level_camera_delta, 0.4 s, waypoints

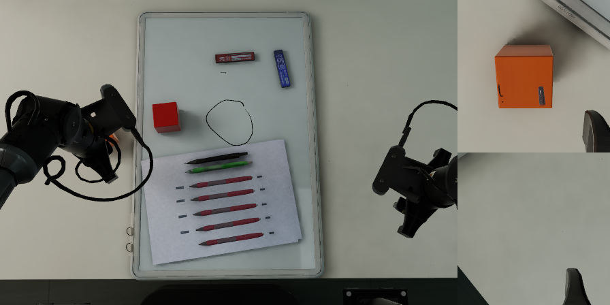R 332 740 67, 1 100 0, 49 -1 87, 39. L -233 749 154, -2 100 1, 57 2 -82, 16. Camera 865, 1 98 20, 100 -1 0

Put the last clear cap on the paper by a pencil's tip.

R500500500500500500501 L476495526500490498501
